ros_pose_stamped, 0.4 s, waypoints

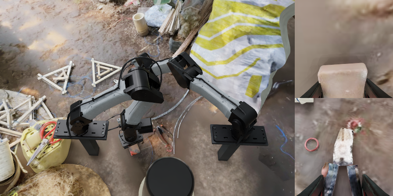R 465 123 18, 46 39 -79, 65 -76 0, 42. L 40 127 23, 1 0 -100, 45 -89 0, 47. Camera -398 11 1135, 53 4 -84, 5 -100 -2
right_pose: {position: {x: 0.4650, y: 0.1225, z: 0.0183}, orientation: {x: -0.889, y: -0.327, z: -0.301, w: 0.110}}
right_gripper: {position: 0.0425}
left_pose: {position: {x: 0.0405, y: 0.1266, z: 0.0232}, orientation: {x: 0.973, y: 0.233, z: 0.006, w: 0.001}}
left_gripper: {position: 0.0469}

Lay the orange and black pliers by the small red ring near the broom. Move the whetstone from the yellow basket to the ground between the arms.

right_pose: {position: {x: 0.4703, y: 0.1265, z: 0.0221}, orientation: {x: -0.882, y: -0.333, z: -0.311, w: 0.119}}
right_gripper: {position: 0.0663}
left_pose: {position: {x: 0.0388, y: 0.1274, z: 0.0226}, orientation: {x: 0.973, y: 0.229, z: 0.003, w: -0.001}}
left_gripper: {position: 0.0770}
